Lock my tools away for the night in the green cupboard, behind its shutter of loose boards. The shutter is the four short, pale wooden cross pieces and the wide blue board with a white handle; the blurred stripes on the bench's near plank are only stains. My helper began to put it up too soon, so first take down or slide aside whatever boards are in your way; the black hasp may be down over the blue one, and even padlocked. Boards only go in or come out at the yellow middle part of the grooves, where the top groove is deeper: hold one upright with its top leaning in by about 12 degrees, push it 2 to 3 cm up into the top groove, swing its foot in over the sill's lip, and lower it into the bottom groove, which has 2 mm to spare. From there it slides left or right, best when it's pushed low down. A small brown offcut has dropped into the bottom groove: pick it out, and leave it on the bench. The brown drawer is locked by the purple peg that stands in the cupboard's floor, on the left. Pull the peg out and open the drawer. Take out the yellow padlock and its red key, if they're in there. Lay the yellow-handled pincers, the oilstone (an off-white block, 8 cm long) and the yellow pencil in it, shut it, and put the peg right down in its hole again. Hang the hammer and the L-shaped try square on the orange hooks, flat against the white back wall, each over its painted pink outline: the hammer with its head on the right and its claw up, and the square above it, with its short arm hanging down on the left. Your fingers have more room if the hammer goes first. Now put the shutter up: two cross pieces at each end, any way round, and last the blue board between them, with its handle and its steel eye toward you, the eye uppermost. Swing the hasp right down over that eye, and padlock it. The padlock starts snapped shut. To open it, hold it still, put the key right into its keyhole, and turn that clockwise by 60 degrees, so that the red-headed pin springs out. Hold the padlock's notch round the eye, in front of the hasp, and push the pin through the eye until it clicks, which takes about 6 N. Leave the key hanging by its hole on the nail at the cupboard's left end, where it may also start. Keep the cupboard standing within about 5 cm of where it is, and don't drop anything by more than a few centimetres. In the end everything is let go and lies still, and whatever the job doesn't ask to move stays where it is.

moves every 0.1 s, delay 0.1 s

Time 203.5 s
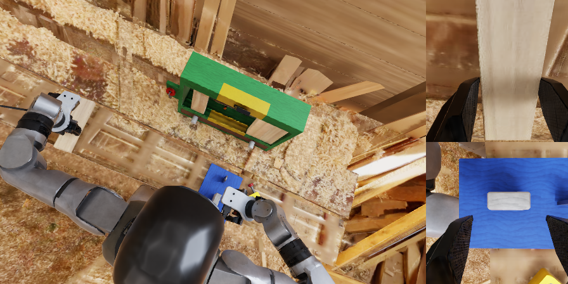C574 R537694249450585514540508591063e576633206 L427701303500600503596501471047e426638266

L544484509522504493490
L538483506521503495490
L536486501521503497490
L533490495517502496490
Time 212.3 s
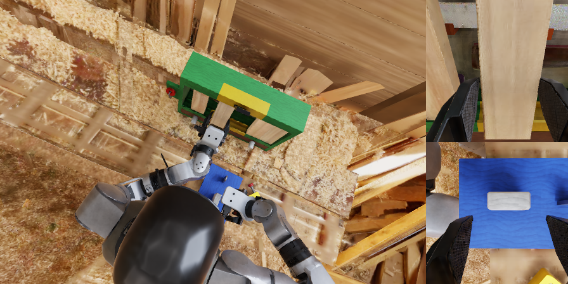C574 R537694249450585515540508591063e576633206 L536677313539512591592498461047e475676258

L502498509510500497490
L503499510513500496490
L503500510513500495490
L502499506509500496490
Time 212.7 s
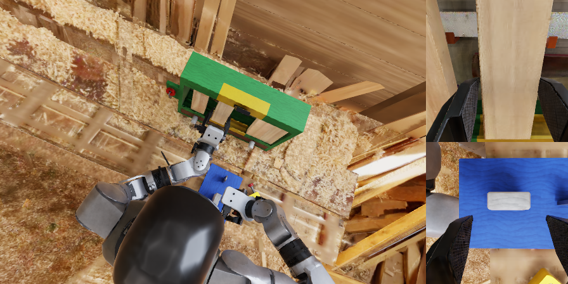C574 R537694249450585515540508591063e576633206 L537677316539501592592498461047e475676259

L501499502504500498490
L499499501
hold
L500503501
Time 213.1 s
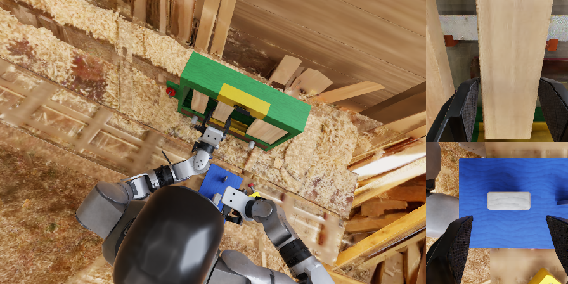C574 R537694249450585515540508591063e576633206 L538678317539496592592498461047e477675260

L499506501
L500507501
L500506501
L500505501
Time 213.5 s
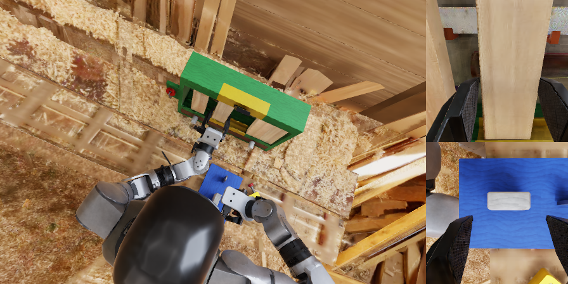C574 R537694249450585515540508591063e576633206 L538680317539496592592498461047e477675260

L499505501
L499505502
L500505501
L500503501
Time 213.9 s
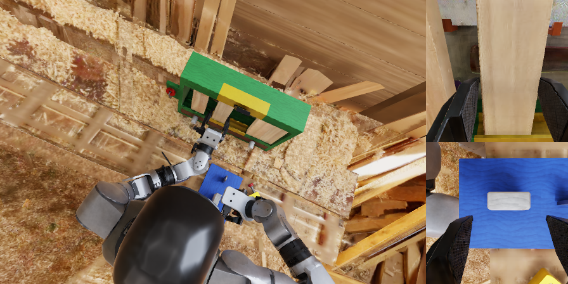C574 R537694249450585515540508591063e576633206 L538681317539495592592498461047e478675260

L500502501
L500502501
L500502501
L499502501
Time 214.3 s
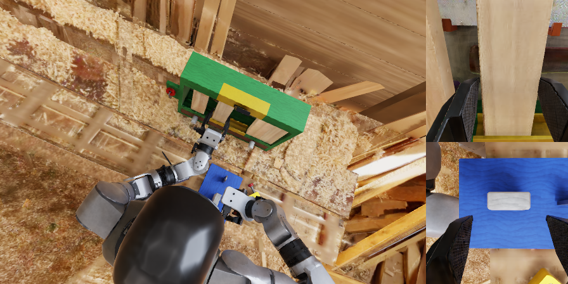C574 R537694249450585515540508591063e576633206 L538682317539494592592498461047e478675260

L499502501
L499502501
L499502501
L499502501
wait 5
L500501500500500501514
L500501500500500501513
L499509500494499503511
L500513498489498503500
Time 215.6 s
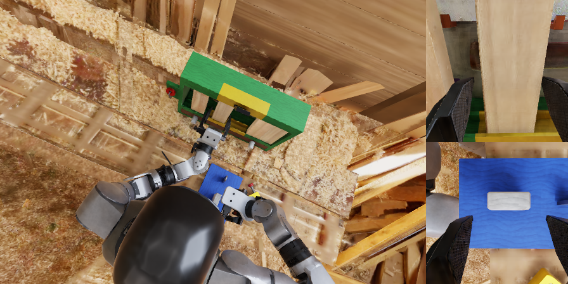C574 R537694249450585515540508591063e576633206 L537683318539497592592500461058e478675260

L500519497484497505500
L501520497483497506500
Re500500500 L501513497489498504500e503500498
Re500500500 L501506498495499501500e501499502
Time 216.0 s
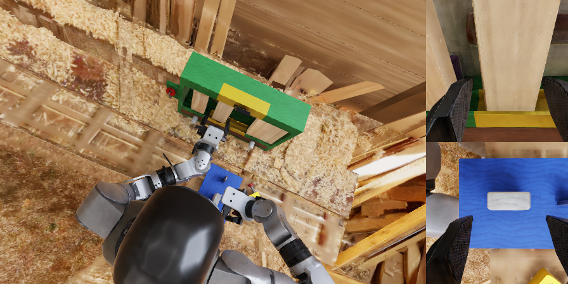C574 R537694249450585515540508591063e576633206 L537690317535516592593500464058e478675259

L495501499497494501500
Re500500500 L496499499498494501500e501499502
L492499498496490502500
Re500500500 L495499498498494501500e502499502
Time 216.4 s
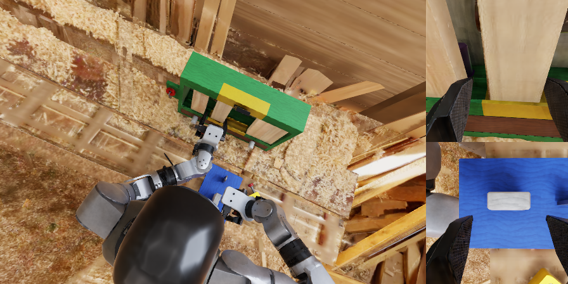C574 R537694249450585515540508591063e576633206 L535691318527520594596502472059e479675259

Re500500500 L497498499499496500500e500499504
L494497499500493501500
Re500500500 L495497499500493500500e503498503
Re500500500 L498498499500496500500e502498504
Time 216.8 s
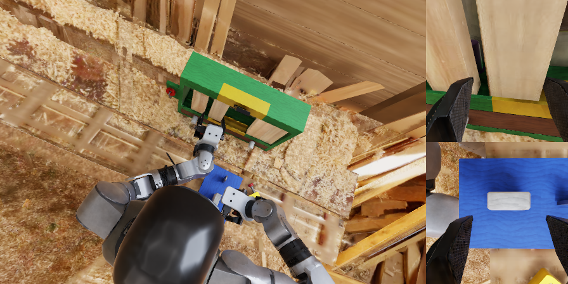C574 R537694249450585515540508591063e576633206 L533691318519523596598503480059e479675260

L494498499500493501500
L486498502500489502500
L479498504501487502500
L479497507501491501500
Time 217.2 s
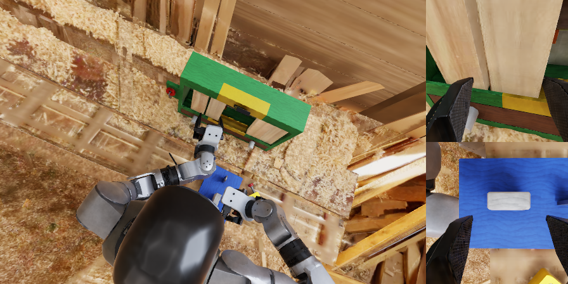C574 R537694249450585515540508591063e576633206 L529691318509524597599506489059e479674261

L479496507502494500500
L481497507501496500500
L484498506
L490498503
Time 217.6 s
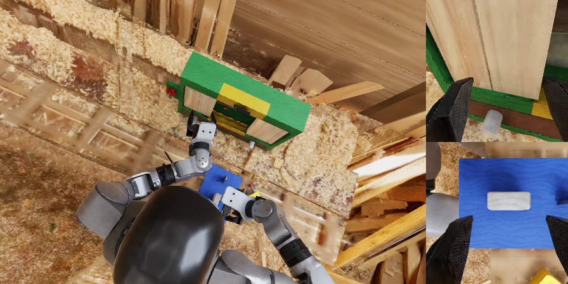C574 R537694249450585515540508591063e576633206 L523690321504522597600507494059e477675261

L495499501
L496499501
L497499501
L494497486499504499500
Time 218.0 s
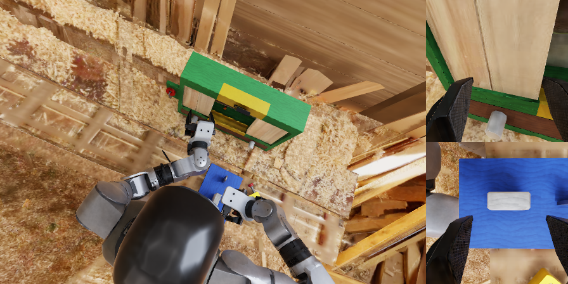C574 R537694249450585515540508591063e576633206 L523690321505523597600506493059e474675260

L492494472497508499500
L487486472495515501500
L485478481494519503500
L485472490494523504500
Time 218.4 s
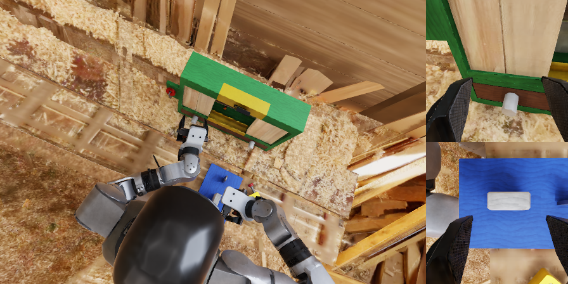C574 R537694249450585515540508591063e576633206 L516688314515528595598510481060e464675259

L482472495494523505500
L480472499494523505500
L480472499494523504500
L483472498495524502500
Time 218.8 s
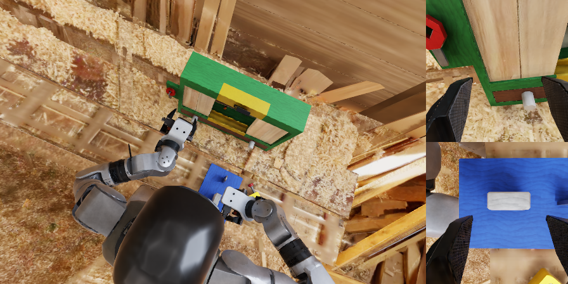C574 R537694249450585515540508591063e576633206 L508679313538536585588515454060e446668264

L484473497496524499500
L488473496497523495500
L492471497499522491500
L497469497501522488500
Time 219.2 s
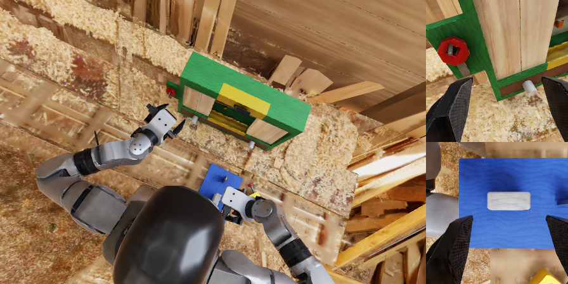C574 R537694249450585515540508591063e576633206 L502672311560541568571511431060e433656264

L498470498503521486500e482476488
L498472499504520485500
L498473499504519485500
L497474499505518485500
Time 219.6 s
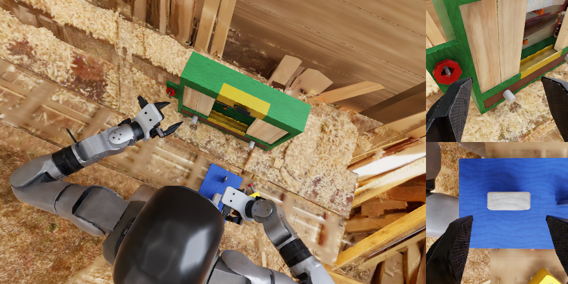C574 R537694249450585515540508591063e576633206 L501665309581529550552500415060e427650261

L496476497504518486500
L495483499503511490500
L495490502503505495500
L496494503
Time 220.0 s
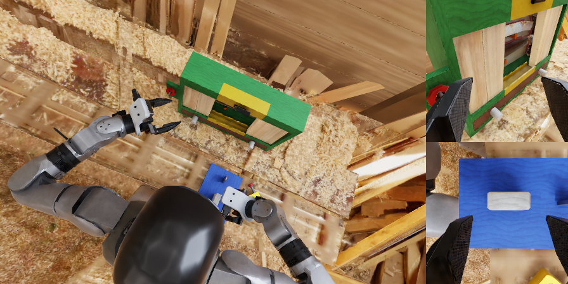C574 R537694249450585515540508591063e576633206 L500660308591517537538497407060e427650260

L497496503
L497496503
L497496503
L497497503
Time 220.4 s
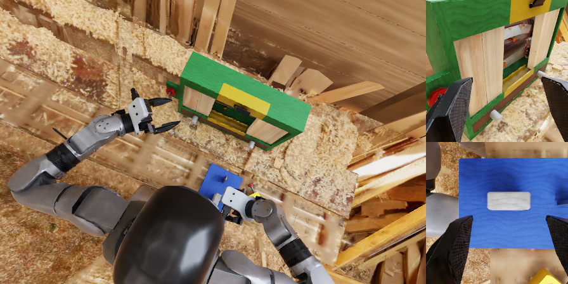C574 R537694249449585515540508591063e576633206 L500660308592516537537497407060e427650259

L498499502
hold
hold
hold
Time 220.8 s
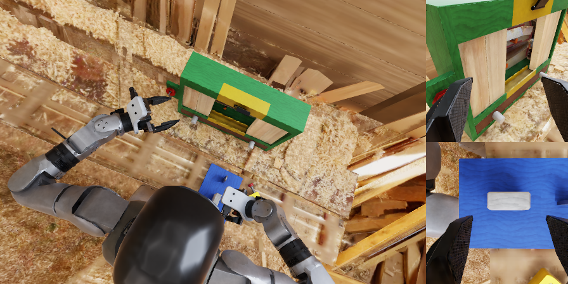C574 R537694249449585515540508591063e576633206 L499659309591516537538498408060e427650259

hold
R496507501
R493513502
R491518502501500500500
R493520501
R492520501
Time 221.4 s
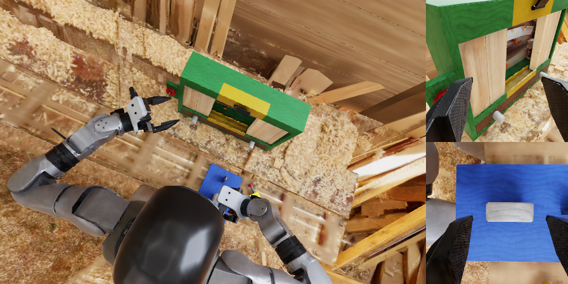C574 R534698250448584515539507592063e575638208 L499659309591516537538498408060e427650259

R492520502500500499500
R494517500
R496514500
R498509499
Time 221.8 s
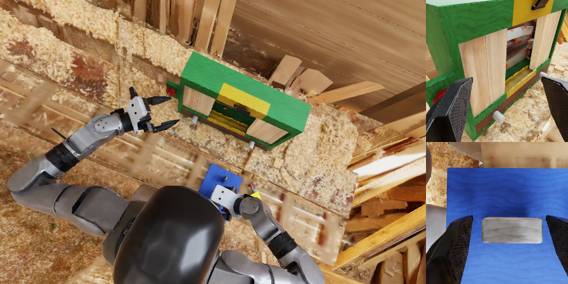C574 R531703251449584516539507592063e575642209 L499659309591516537538498408060e427650259

R499505498
R500503497500500499460
R499502498500500500460
R499501498500500500460
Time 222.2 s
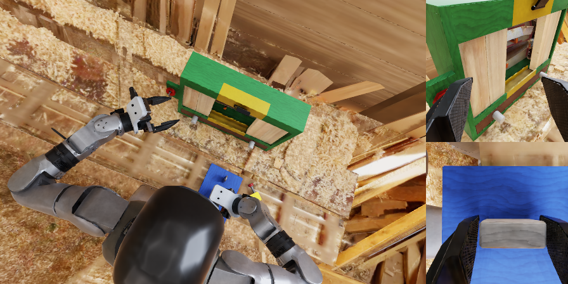C574 R531705252449585517540506592044e574643210 L499659309591516537538498408060e427650259

R499501497499500500460
R499501497499500500460
R499501497499500500460
R499501498
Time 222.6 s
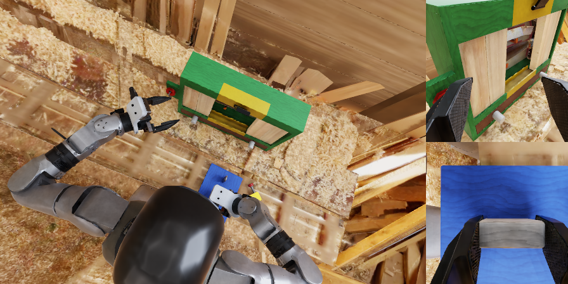C574 R531705252450585517540506591044e574643210 L499659309591516537538498408060e427650259

R499501498
R499487498
R499473499
R494468510508499498490
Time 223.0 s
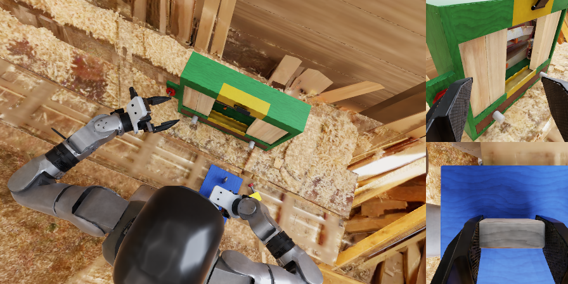C574 R532703249451586513540509591044e575642210 L499659309591516537538498408060e427650259

R488468526518497497490
R484479533523496495490
R484486536524496494490
R486490537526496493490
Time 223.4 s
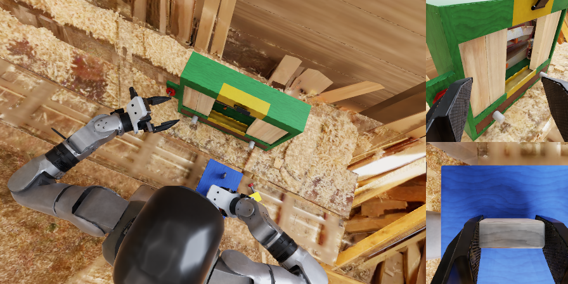C574 R527696256453584528537490592044e575642211 L499659309591516537538498408060e427650259

R489492536525497492490
R493491536526498491490e494517510
R494489537526498491490
R500487537527499491490
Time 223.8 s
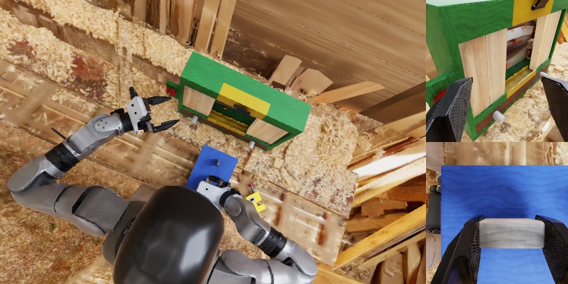C574 R523696266460579547533464587044e573647214 L499659309591516537538498408060e427650259

R501486535526499491490
R504485536526499491490
R504484537527499491490
R508483537527500491490
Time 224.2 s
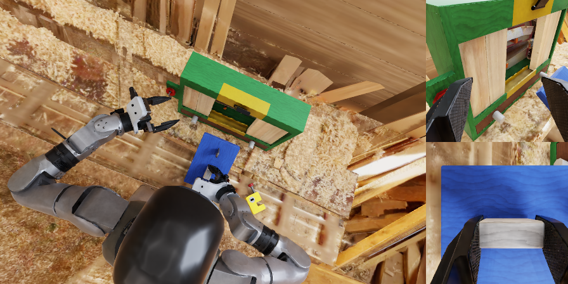C574 R525695275468569565527441576044e572651216 L499659309591516537538498408060e427650259

R509481537527500491490
R510480536527500491490
R510478537528499491490
R510478534527499491490
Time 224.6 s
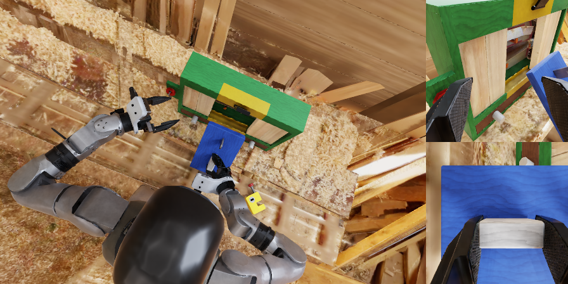C574 R528694284475554580521422559044e570653217 L499659309591516537538498408060e427650259

R509479531524499492490e495508504
R507480526521500494490e495508504
R504481520516500496490
R505481519514500496490
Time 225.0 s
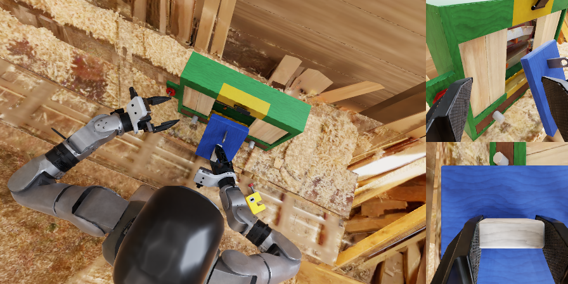C574 R531692291479541589514412545044e569655218 L499659309591516537538498408060e427650259

R503481518513499497490
R503481518514499497490
R503481517513499497490
R502482516513500497490
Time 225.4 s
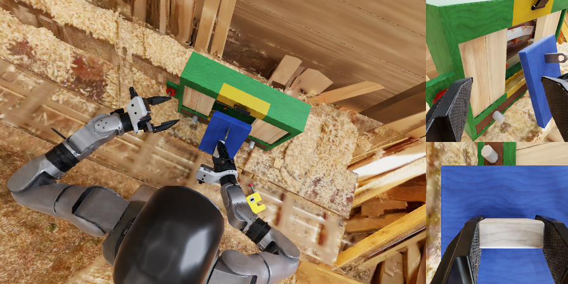C574 R533692294480536591512408538044e569656219 L499659309591516537538498408060e427650259

R502482515512499497490
R501481515512499498490
R501483513511499498490
R500483511509499499490
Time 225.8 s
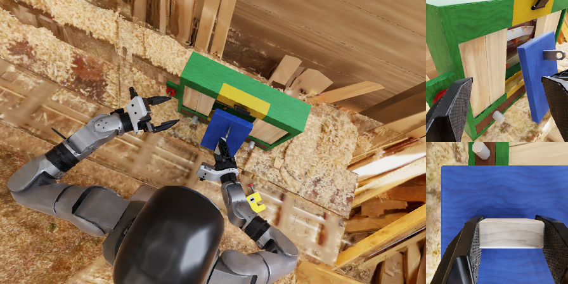C574 R534691296481531593510406533044e568656220 L499659309591516537538498408060e427650259

R499483510508499499490
R499483509507499499490
R499483509507499499490
R499484509507499499490
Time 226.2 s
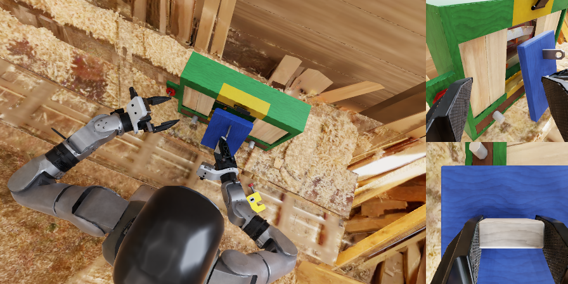C574 R534690297481529594509405531044e568657220 L499659309591516537538498408060e427650259

R499487507506499500490
R500491504504500500490
R500495503
R501498501
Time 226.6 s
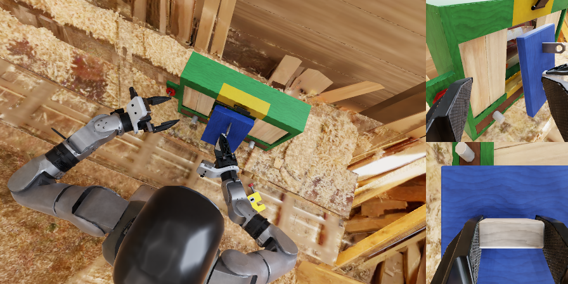C574 R533688298480525595508404527044e568656221 L499659309591516537538498408060e427650259

hold
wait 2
R502499505
R504499509501501500490
R504500508
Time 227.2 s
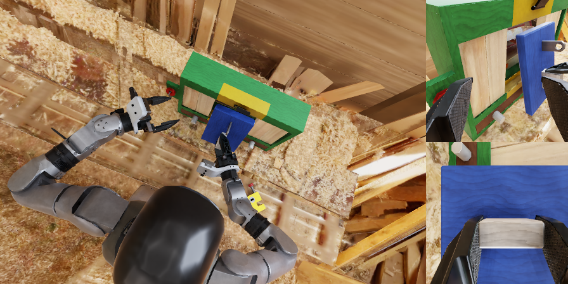C574 R534686300481523595508403525044e568656221 L499659309591516537538498408060e427650259

R504502507500501500490
R504501508
R503500509501500500490
R503501506
